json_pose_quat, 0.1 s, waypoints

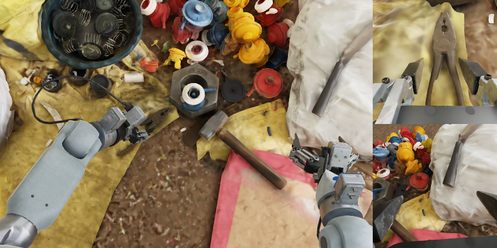R 419 -197 254, 80 15 -57, 17 -99 -3, 101. L 416 233 11, 47 -36 -80, -62 -79 -1, 51. Camera 115 43 1222, 26 6 -96, 23 -97 0
{"right": {"position": [0.419, -0.197, 0.254], "rotation": [0.052, -0.885, -0.067, -0.459], "gripper": 0.101}, "left": {"position": [0.416, 0.233, 0.011], "rotation": [0.100, 0.897, -0.312, 0.297], "gripper": 0.051}}

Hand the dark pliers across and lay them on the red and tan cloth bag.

{"left": {"position": [0.415, 0.233, 0.011], "rotation": [0.098, 0.899, -0.309, 0.293], "gripper": 0.000}}
